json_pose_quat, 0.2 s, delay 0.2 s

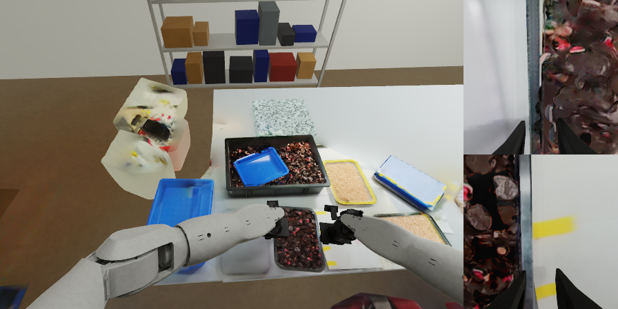R 494 -289 38, 15 7 -99, -8 -99 -8, 26. L 518 -103 32, 12 -22 -97, -8 -98 21, 28. Base. Camera 158 61 915, 66 1 -75, 0 -100 -1
{"right": {"position": [0.494, -0.289, 0.038], "rotation": [0.039, -0.996, 0.042, -0.073], "gripper": 0.026}, "left": {"position": [0.518, -0.103, 0.032], "rotation": [0.107, 0.992, -0.032, 0.064], "gripper": 0.028}, "base": [0.000, 0.000, 0.000]}

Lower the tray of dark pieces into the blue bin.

{"right": {"position": [0.503, -0.281, 0.034], "rotation": [0.041, -0.995, 0.045, -0.080], "gripper": 0.028}, "left": {"position": [0.519, -0.105, 0.021], "rotation": [0.104, 0.992, -0.032, 0.067], "gripper": 0.030}}
